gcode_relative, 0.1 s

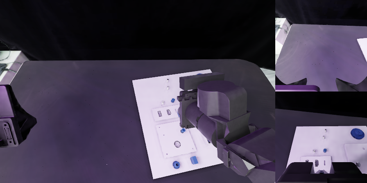R 387 -155 87, 77 6 -64, 9 -100 2, 6. L 332 256 214, 74 2 -68, 1 -100 -2, 73. Camera 215 6 491, 55 -5 -84, -8 -100 1

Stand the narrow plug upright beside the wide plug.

T1 G91 G1 X-11.1 Y-5.7 Z-2.1 A0.0 B0.2 C0.2 S0.0
T2 G91 G1 X0.0 Y0.0 Z0.0 A0.0 B0.0 C0.0 S73.9
